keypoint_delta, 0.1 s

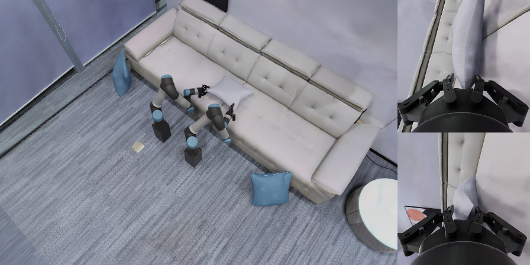R 375 2424 1565, 44 5 90, 10 99 -11, 52. L 101 2421 1786, 86 34 38, -17 89 -42, 53. Camera 2933, 0 89 45, 100 0 0

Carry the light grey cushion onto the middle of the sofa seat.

R499500501494467505501533498 L501503498494530486506474514
